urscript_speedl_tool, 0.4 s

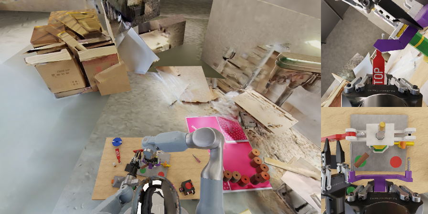R -43 1114 460, -1 100 -1, 98 1 -21, 26. L -135 1135 571, 19 0 98, 55 83 -11, 27. Camera 1676, 2 74 68, 100 -2 0

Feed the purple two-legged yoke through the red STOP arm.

speedl(in_tool([0.002, -0.001, -0.003, 0.00, 0.00, 0.00]), a=5) # right
rq_move(236) # right
speedl(in_tool([0.000, 0.000, 0.000, 0.00, 0.00, 0.00]), a=5) # left
rq_move(233) # left
